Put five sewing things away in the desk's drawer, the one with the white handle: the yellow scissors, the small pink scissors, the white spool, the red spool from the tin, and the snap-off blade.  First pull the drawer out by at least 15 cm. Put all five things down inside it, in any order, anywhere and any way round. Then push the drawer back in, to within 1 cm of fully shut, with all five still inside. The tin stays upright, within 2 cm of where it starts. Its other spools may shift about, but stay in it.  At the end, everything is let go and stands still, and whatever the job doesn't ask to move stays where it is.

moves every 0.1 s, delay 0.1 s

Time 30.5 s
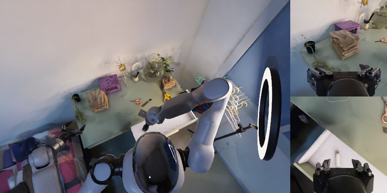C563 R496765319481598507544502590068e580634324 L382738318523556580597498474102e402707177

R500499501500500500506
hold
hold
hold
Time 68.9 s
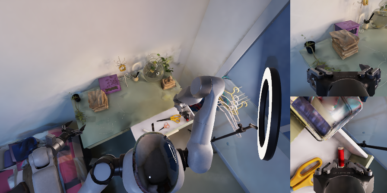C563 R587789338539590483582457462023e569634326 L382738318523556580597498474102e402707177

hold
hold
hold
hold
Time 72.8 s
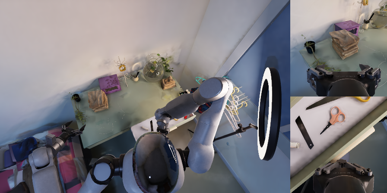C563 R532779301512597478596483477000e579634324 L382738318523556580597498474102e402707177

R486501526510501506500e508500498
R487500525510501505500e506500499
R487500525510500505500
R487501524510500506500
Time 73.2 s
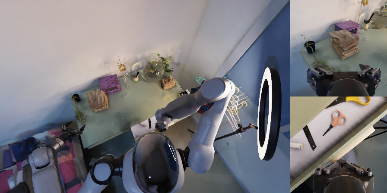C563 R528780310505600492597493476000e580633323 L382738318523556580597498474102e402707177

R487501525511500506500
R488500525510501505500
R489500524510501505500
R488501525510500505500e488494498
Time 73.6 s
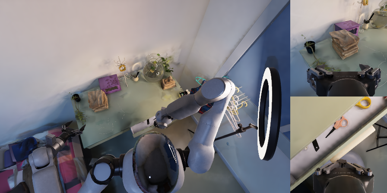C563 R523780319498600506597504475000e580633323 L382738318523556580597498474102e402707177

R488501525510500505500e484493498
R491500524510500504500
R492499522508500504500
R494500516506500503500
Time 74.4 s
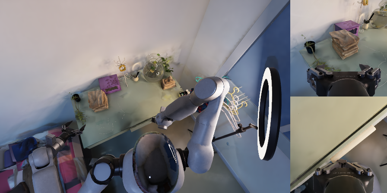C563 R517781331489596524596517477000e573632324 L382738318523556580597498474102e402707177

R496499512504500502500
R497500510504501502500
R496500511504501502500e490497499
R498500508e489495497
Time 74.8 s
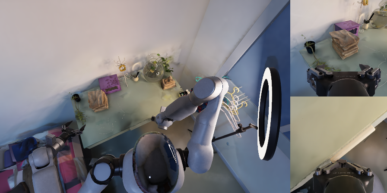C563 R515781335486595529595521478000e572632324 L382738318523556580597498474102e402707177

R500499506
R500498506
R499498506
R499498506
R500498505
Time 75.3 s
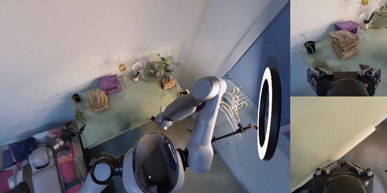C563 R515781335486594530595521478000e569631324 L382738318523556580597498474102e402707177

R500499503
hold
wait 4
R505491491494500496500
R510483481487500493500
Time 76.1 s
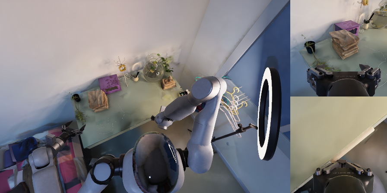C563 R516780335487595528596519478000e570630323 L382738318523556580597498474102e402707177

R509477479485500493534
R510477479485500492534
R505486488491500496527e515497494
R499495498498500500509e511504501
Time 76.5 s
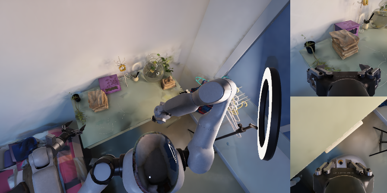C563 R520773327497600509597505475025e573623316 L382738318523556580597498474102e402707177

R500501496
R501501495
R501501495
R501501495
R501501495
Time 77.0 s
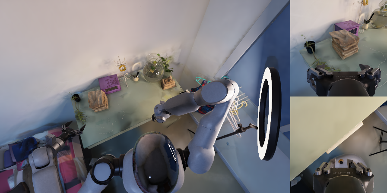C563 R519772328497600508597505475033e576624316 L382738318523556580597498474102e402707177

R501501496
R501500497
hold
hold
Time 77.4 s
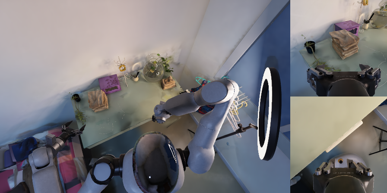C563 R519772327497600508597505475033e576624316 L382738318523556580597498474102e402707177

hold
hold
hold
hold
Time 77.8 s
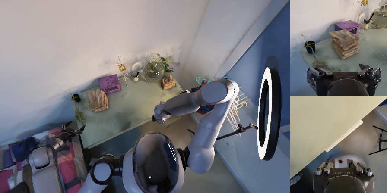C563 R520772327497600507597505475033e576624316 L382738318523556580597498474102e402707177

hold
hold
hold
hold
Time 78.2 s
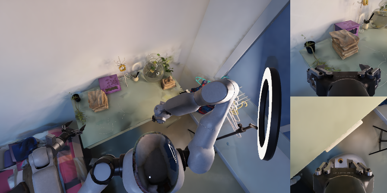C563 R520772327497600508597505475033e576624316 L382738318523556580597498474102e402707177

hold
hold
hold
hold
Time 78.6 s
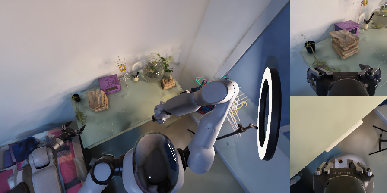C563 R520772327497600508597505475033e576624316 L382738318523556580597498474102e402707177

done
